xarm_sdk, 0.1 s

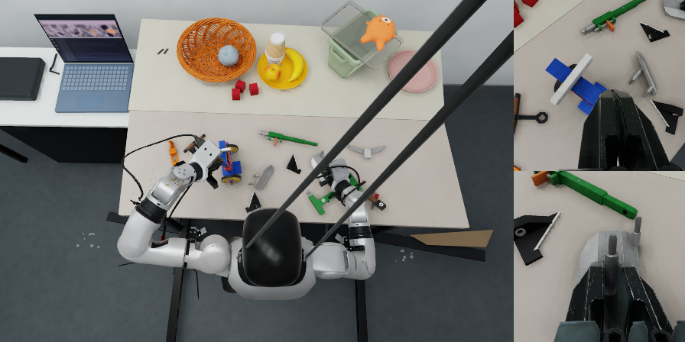R 315 -187 23, 77 43 -47, 48 -88 -3, 9. L 269 139 192, 52 -53 -67, -72 -69 0, 0. Camera -37 39 1046, 31 0 -95, 1 -100 1
right.set_servo_cartesian([314.7, -187.0, 23.5, -176.2, -62.0, 25.2])
right.set_gripper_position(88)
left.set_servo_cartesian([269.3, 138.6, 191.9, -179.8, -47.9, -46.1])
left.set_gripper_position(0)

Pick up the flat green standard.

right.set_servo_cartesian([312.7, -185.2, 17.2, -175.1, -61.7, 24.3])
right.set_gripper_position(0)
left.set_servo_cartesian([269.3, 138.6, 192.1, -179.8, -47.9, -46.1])
